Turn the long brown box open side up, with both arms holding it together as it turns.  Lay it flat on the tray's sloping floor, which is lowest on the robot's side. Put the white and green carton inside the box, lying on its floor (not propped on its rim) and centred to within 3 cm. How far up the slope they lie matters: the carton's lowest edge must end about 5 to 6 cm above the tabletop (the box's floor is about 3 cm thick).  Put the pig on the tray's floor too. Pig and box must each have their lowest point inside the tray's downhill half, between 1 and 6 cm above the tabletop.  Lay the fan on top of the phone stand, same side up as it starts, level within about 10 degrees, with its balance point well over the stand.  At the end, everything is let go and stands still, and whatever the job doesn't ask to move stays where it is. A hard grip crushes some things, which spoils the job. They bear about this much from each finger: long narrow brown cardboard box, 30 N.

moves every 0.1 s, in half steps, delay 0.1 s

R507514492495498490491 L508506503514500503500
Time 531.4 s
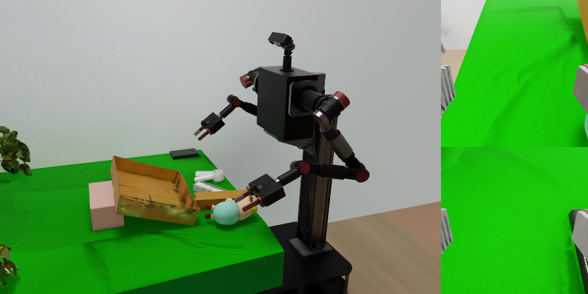C520 R468684792424560475466496594071e579667846 L519686593413538468466501594071e651673638

R512530490490498481491 L515516505528498506500
R514538462486500474484 L523524513546498508500
R514542437484500469487 L529530519561498509500
R510536406484498469483 L535532527569496508492
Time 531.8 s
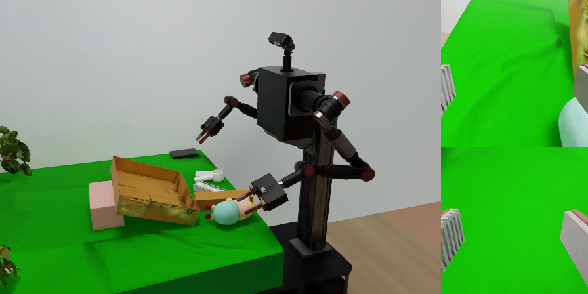C520 R471690786435569469465509593055e573672842 L522689595411540477465473590071e656670634

R506532388486498469487 L539534533576494506492
R502524377488500474485 L540532542578492502492
R500520375489502477489 L542530549577494498495
R498518374491500478488 L543530558577494494494e543444439
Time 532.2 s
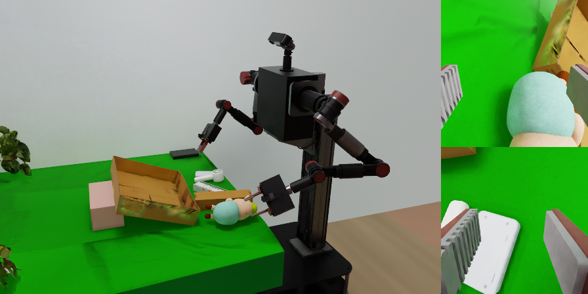C520 R473696761451578461468526591036e557681821 L530695603410543497463427557062e666661624

R497514372492500480491 L545528565575492491495
R497512372494500481490 L545526569575492487493
R497510373494500481493 L545526576576492485495
R495510373493502483491 L547524583573492480493
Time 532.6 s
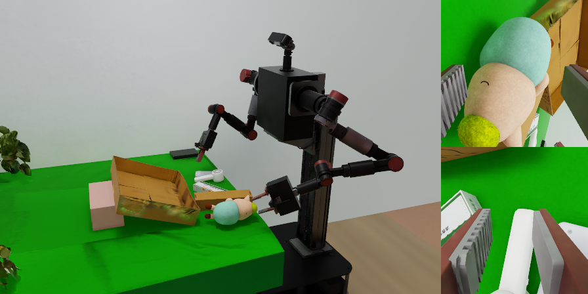C520 R472699730465582456472536589022e545681796 L539700618412544519455411498055e673649612

R495508373495502485493 L549522588575492476495
R495508373495500485492 L549518594573492473494e503466456
R495506373495500483494 L551518601571492468495
R494506385497500486495 L551514607570494466493
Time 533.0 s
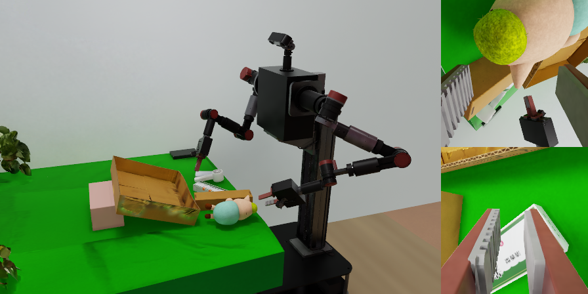C520 R472701706473584453477542588013e538675779 L548703635418545536443432455049e675643605

R495504396498500489500 L549512611569492463495e505502510
R497504420499502491500 L545510605560494462494
R496502439498500493500 L543508598553496466495
R497506471 L532506575539496474500
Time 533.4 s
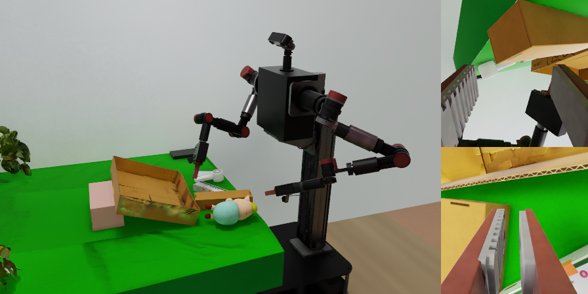C520 R471701686479585452479544587008e532668767 L557705658427543554434479428042e676644608

R499504496 L523504555526498480500e506510536
R501506503 L513504528512500490500
R501506503 L506504506
R501506503 L504504501
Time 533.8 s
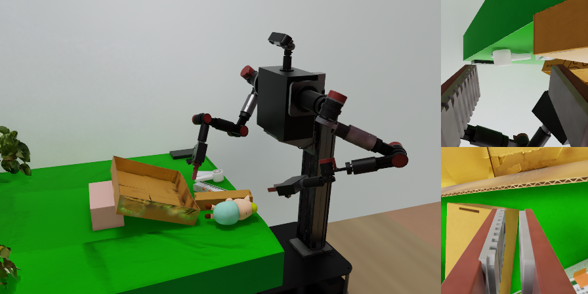C520 R470701684480585452479545587008e531666765 L561705668432541560434501425041e677646614

R501504503 L504504501
L504502501
L504502501
L504502501
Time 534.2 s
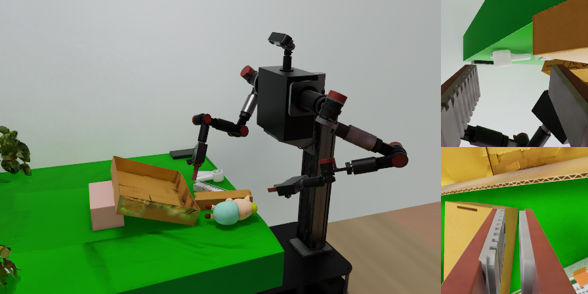C520 R470701684480585452480545587008e531666765 L561705668432541560434500425041e677646614

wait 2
R497524490
R492550480
R489562473
R486566469
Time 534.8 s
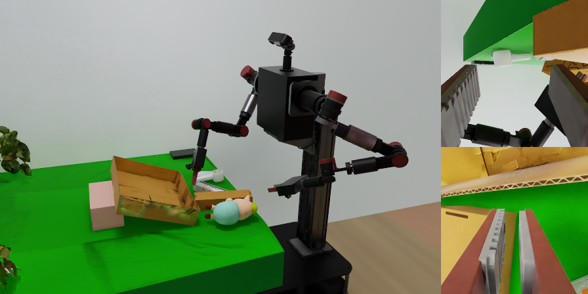C520 R469708681480585452480545587008e531666765 L561705668432541560434500425041e677646614

R487552470
R490540473
R492526476
R495518477
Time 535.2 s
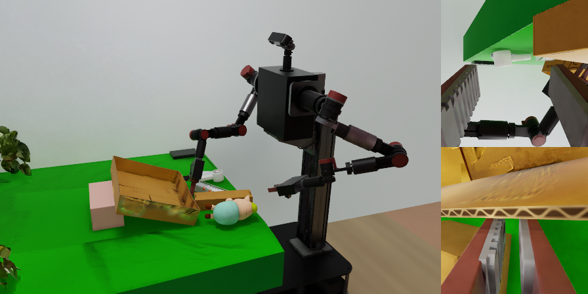C520 R467720675481586452480544588008e528664764 L561705668432541560434500425041e677646614

R502508484
R507502492501500498500
R520502499503498492500
R529500502503496486500
